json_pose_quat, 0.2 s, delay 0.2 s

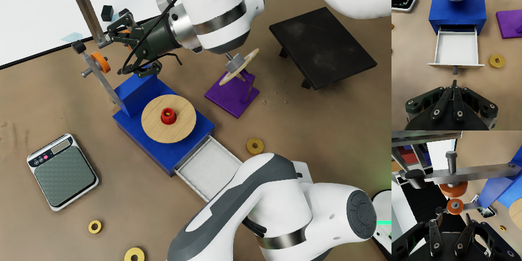R 606 6 285, 28 87 -42, -55 -21 -81, 68. L 212 -184 54, 34 14 -93, 37 -93 -1, 0. Camera 136 4 788, 39 -18 -90, -42 -91 0
{"right": {"position": [0.606, 0.006, 0.285], "rotation": [0.538, -0.778, 0.321, 0.045], "gripper": 0.068}, "left": {"position": [0.212, -0.184, 0.054], "rotation": [0.040, -0.965, -0.182, -0.185], "gripper": 0.000}}

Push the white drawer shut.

{"right": {"position": [0.587, -0.009, 0.306], "rotation": [0.513, -0.810, 0.284, 0.014], "gripper": 0.050}, "left": {"position": [0.232, -0.178, 0.041], "rotation": [0.038, -0.963, -0.187, -0.189]}}
